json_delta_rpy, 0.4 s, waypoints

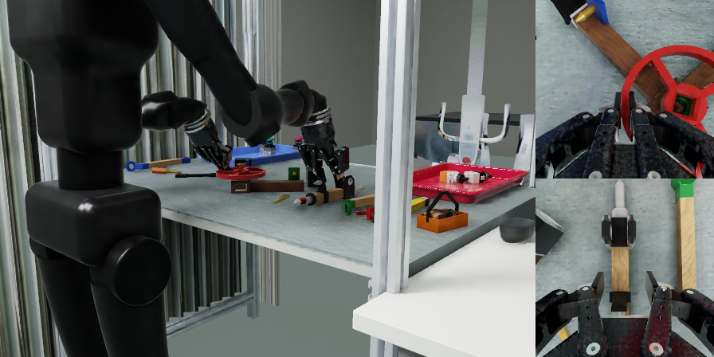R 470 -223 49, 35 -3 -94, -9 -100 0, 51. L 408 82 51, 58 3 -81, 3 -100 -2, 10. Camera -503 -952 289, 71 68 -19, 69 -72 -1

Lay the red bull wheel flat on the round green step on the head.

{"right": {"position": {"x": -0.1, "y": -0.1, "z": 0.2}, "rotation": {"roll": 0.0, "pitch": 0.0, "yaw": 0.1}, "grip": 0.57}, "left": {"position": {"x": -1.0, "y": -0.7, "z": -0.4}, "rotation": {"roll": -0.3, "pitch": 0.1, "yaw": 0.2}, "grip": 0.31}}
